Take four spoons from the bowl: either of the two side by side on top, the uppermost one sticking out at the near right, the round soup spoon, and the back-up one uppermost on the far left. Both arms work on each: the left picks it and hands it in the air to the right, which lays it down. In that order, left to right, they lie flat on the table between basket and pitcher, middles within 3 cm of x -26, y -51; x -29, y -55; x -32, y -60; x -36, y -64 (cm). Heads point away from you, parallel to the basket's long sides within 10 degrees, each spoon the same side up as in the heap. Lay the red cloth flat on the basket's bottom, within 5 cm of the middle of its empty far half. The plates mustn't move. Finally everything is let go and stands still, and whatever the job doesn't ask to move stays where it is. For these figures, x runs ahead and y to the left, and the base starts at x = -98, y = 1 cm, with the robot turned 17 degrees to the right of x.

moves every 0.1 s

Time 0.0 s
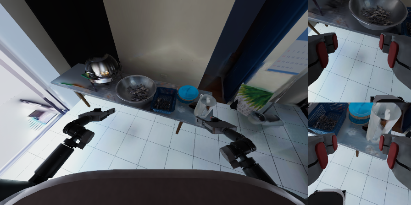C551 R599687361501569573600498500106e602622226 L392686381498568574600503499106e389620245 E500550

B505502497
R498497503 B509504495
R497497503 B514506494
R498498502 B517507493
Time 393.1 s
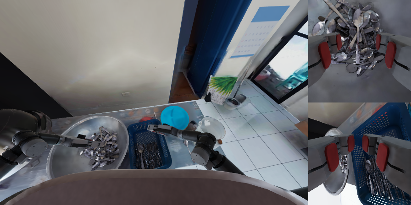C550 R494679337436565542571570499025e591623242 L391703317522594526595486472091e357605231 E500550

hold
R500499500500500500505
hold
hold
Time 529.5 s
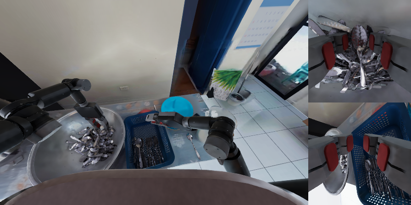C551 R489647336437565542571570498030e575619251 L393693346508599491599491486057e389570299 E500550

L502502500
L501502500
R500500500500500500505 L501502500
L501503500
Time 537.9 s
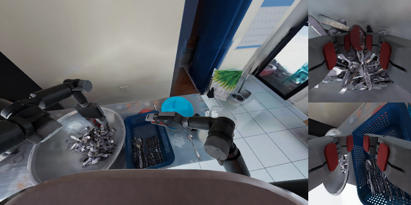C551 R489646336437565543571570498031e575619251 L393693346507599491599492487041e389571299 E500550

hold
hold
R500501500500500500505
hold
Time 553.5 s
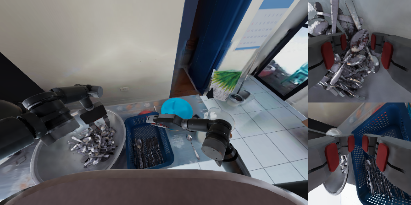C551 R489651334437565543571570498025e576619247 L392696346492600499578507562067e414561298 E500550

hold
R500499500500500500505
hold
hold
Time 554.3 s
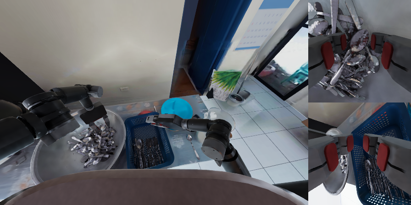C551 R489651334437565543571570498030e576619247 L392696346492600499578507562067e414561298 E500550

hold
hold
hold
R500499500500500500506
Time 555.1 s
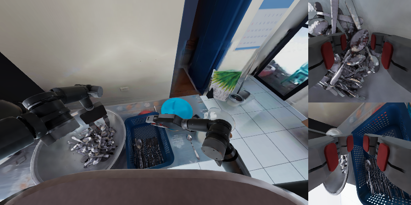C551 R489651334437565543571570498030e576619247 L392696346492600499578507562067e414561298 E500550

hold
hold
hold
hold
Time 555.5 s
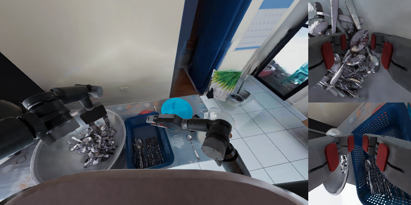C551 R489651334437565543571570498026e576619247 L392696346492600499578507562067e414561298 E500550

hold
R500500500500500500506
hold
hold
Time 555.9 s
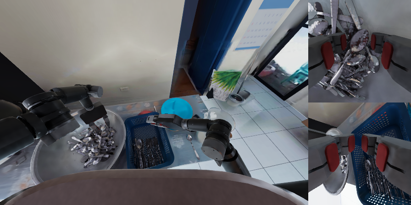C551 R489651334437565543571570498027e576619247 L392696346492600499578507562067e414561298 E500550

R500499500500500500505
hold
hold
hold
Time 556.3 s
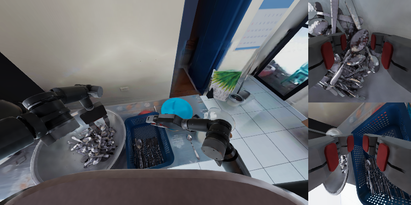C551 R489651334437565542571570498027e576619247 L392696346492600499578507562067e414561298 E500550

hold
hold
hold
R500500500500500500506
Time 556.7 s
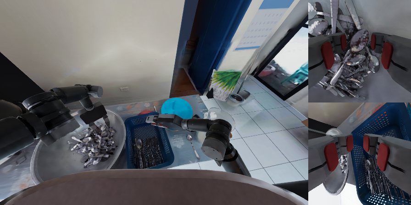C551 R489651334437565542571570498030e576619247 L392696346492600499578507562067e414561298 E500550

hold
hold
hold
hold
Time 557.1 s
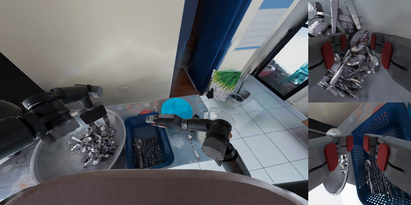C551 R489651334437565542571570498028e576619247 L392696346492600499578507562067e414561298 E500550

hold
hold
hold
hold
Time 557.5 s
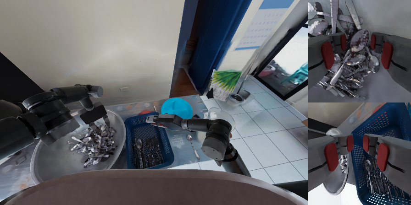C551 R489651334437565543571570498027e576619247 L392696346492600499578507562067e414561298 E500550

hold
R500499500500500500505
hold
hold
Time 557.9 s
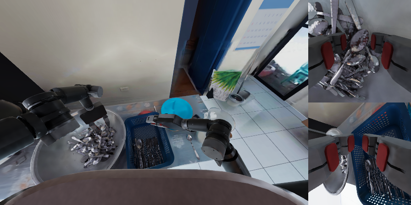C551 R489651334437565543571570498025e576619247 L392696346492600499578507562067e414561298 E500550

hold
hold
hold
hold
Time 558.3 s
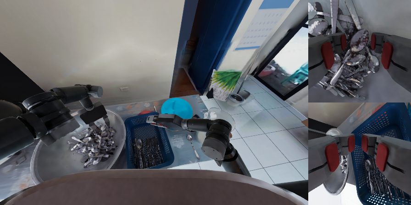C551 R489651334437565543571570498027e576619247 L392696346492600499578507562067e414561298 E500550

R500500500500500500505
hold
hold
R500499500500500500505
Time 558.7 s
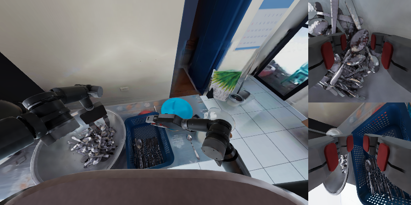C551 R489651334437565543571570498030e576619247 L392696346492600499578507562067e414561298 E500550

hold
hold
hold
hold
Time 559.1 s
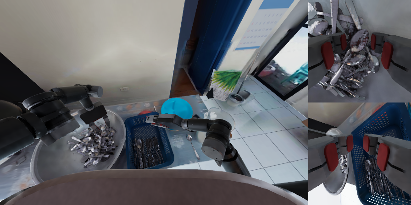C551 R489651334437565542571570498029e576619247 L392696346492600499578507562067e414561298 E500550

hold
hold
R500500500500500500505
R500499500
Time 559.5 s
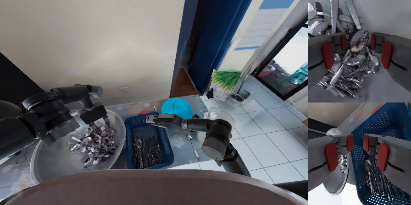C551 R489651334437565542571570498027e576619247 L392696346492600499578507562067e414561298 E500550

hold
hold
R500500500500500500505
hold
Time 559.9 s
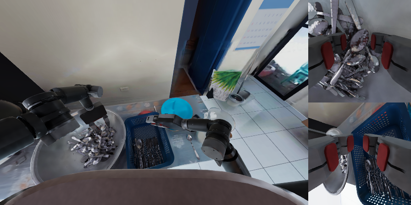C551 R489651334437565542571570498026e576619247 L392696346492600499578507562067e414561298 E500550

hold
R500499500500500500505
hold
hold
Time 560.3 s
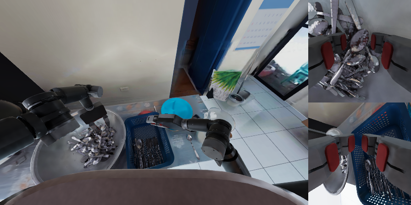C551 R489651334437565542571570498026e576619247 L392696346492600499578507562067e414561298 E500550

hold
hold
hold
hold
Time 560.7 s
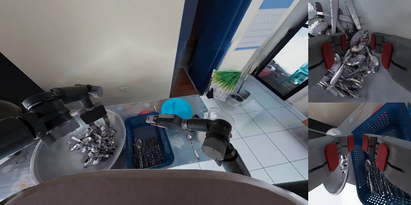C551 R489651334437565542571570498028e576619247 L392696346492600499578507562067e414561298 E500550

hold
hold
hold
R500500500500500500506
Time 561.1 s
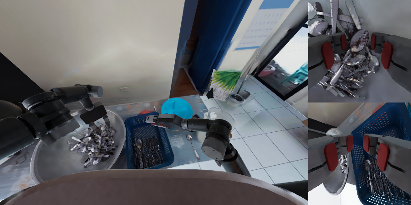C551 R489651334437565542571570498030e576619247 L392696346492600499578507562067e414561298 E500550

hold
L500499501500500500496
L499499502
L499499502
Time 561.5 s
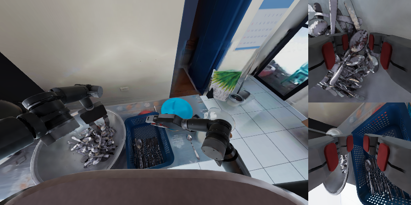C551 R489651334437565542571570498030e576619247 L392695347492600500578506562057e414561298 E500550

L499499501500500500507
L499499502
L499499502
L499499503
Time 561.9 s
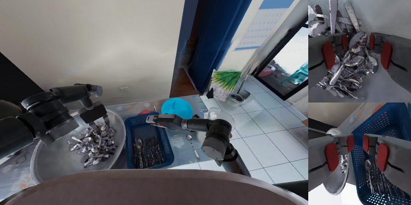C551 R489651334437565542571570498026e576619247 L391695348492600500578506562060e413561298 E500550

L499501502
R500499500500500500505 L499502500
L500501500
L500501500
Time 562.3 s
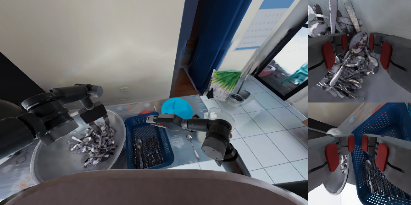C551 R489651334437565542571570498025e576619247 L391696348492600499578506562061e412562298 E500550

L499502500
hold
L500501500
hold
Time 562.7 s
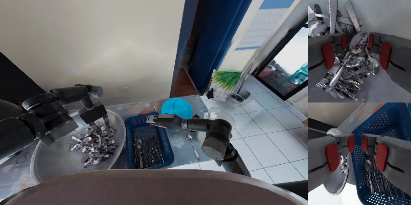C551 R489651334437565542571570498026e576619247 L391696348492600499578506562060e412562298 E500550

R500499500500500500505
L500499500
L500498500
L500497499
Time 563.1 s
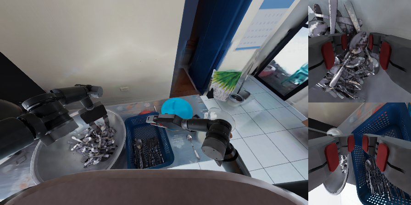C551 R489651334437565542571570498025e576619247 L391697348492600499578506562060e412562298 E500550

L500498500
hold
hold
hold
